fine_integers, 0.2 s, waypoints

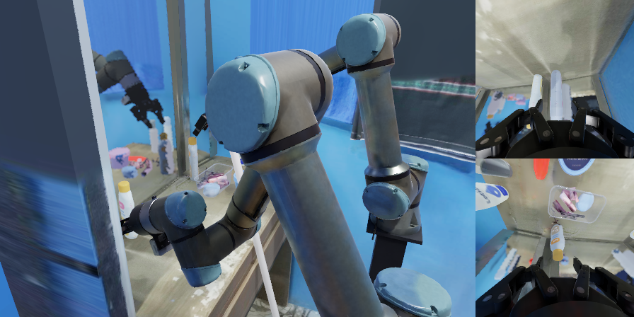R 721 -292 208, 57 4 -82, -7 100 0, 70. L 668 220 123, 83 -24 -50, 28 96 0, 67. Camera 92 791 645, 36 -84 -41, -92 -40 0
72139,-29210,20845,-901,25350,261,7007,66836,21952,12274,2929,20779,-1705,6744

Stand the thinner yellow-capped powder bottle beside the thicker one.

72880,-29106,20005,-833,25328,262,5862,66907,21979,12227,2941,20792,-1702,6666
